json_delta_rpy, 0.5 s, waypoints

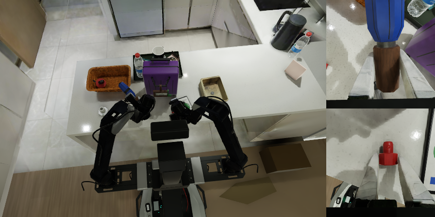R 353 -72 22, 57 22 -79, 36 -93 1, 27. L 421 153 109, 81 26 -53, 50 -79 36, 34. Camera -141 27 1065, 46 -3 -89, -10 -100 -2

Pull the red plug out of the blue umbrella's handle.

{"right": {"position": {"x": -1.2, "y": -1.1, "z": -2.2}, "rotation": {"roll": -0.4, "pitch": 0.6, "yaw": -0.1}, "grip": 0.46}, "left": {"position": {"x": -9.5, "y": 17.3, "z": 0.0}, "rotation": {"roll": -10.3, "pitch": 3.3, "yaw": 8.9}, "grip": 0.00}}
